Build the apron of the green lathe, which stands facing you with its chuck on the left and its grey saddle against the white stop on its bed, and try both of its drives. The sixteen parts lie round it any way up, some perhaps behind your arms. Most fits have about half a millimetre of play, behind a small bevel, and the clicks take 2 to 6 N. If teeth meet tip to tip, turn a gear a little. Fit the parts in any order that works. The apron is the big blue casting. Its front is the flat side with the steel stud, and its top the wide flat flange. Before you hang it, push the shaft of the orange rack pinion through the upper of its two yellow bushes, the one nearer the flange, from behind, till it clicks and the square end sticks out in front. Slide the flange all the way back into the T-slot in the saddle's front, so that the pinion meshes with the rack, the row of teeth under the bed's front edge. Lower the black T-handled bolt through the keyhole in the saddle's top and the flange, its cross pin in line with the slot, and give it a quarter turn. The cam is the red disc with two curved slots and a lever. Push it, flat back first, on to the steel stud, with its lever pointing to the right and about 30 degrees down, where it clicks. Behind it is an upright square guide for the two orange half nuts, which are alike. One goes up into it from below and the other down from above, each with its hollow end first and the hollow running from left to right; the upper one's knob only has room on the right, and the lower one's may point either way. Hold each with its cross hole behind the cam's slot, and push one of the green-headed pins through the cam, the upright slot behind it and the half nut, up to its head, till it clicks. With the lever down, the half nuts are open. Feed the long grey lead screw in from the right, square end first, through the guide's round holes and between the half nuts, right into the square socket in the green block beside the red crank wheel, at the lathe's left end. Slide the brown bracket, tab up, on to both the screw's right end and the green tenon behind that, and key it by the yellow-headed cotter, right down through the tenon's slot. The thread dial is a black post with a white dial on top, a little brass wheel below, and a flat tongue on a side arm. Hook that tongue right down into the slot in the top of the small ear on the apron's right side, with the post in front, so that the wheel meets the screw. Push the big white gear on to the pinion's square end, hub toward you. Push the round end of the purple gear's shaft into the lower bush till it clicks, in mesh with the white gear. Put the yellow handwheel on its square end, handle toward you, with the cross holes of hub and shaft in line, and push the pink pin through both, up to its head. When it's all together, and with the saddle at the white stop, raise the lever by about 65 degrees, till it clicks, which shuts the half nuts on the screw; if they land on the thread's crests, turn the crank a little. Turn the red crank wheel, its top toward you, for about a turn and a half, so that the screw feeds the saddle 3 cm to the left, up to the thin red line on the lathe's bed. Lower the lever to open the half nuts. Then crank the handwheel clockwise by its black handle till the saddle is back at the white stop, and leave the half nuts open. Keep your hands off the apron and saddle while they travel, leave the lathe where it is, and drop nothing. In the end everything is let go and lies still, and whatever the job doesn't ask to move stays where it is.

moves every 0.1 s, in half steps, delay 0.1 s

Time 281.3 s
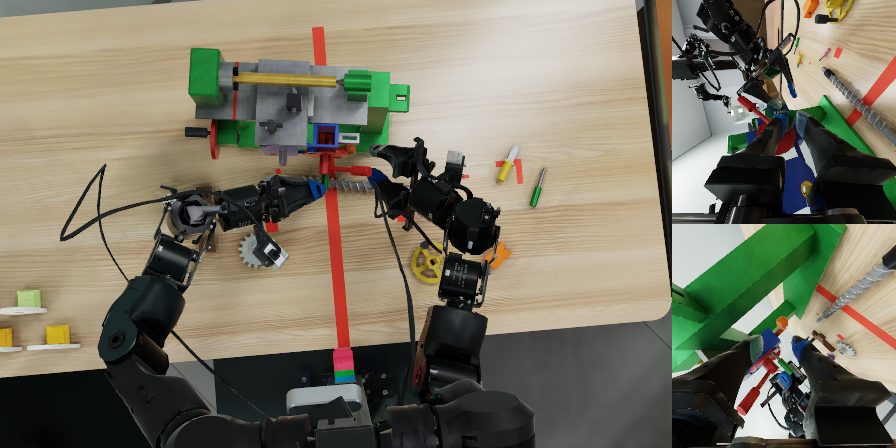C585 R513833304429543556491573432035e538801221 L497827288590536525465593491010e437784230

L499498506
hold
hold
L500498502500500498514
L500498502500500498510
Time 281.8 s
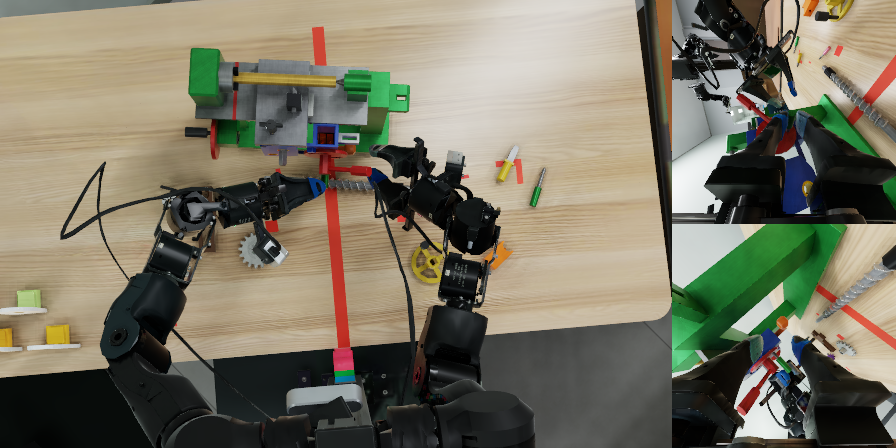C585 R513833304429543556491573432035e538801221 L497827289590536525465593491012e437784231

L500498502500500500507
hold
hold
hold
